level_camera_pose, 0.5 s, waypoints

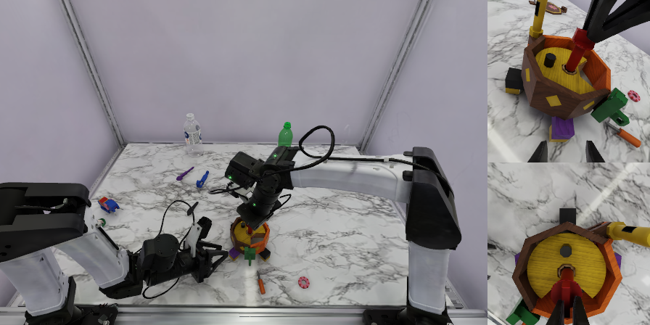R 31 538 392, -17 97 18, 72 -1 70, 5. L -56 600 335, 81 35 48, 59 -37 -72, 33. Camera 659, 1 64 77, 100 -1 0
R508635348483597518572499570005 L486650334581535548559463428033

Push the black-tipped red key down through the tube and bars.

R507636348482597519571500570000 L486650333580535548559463428034
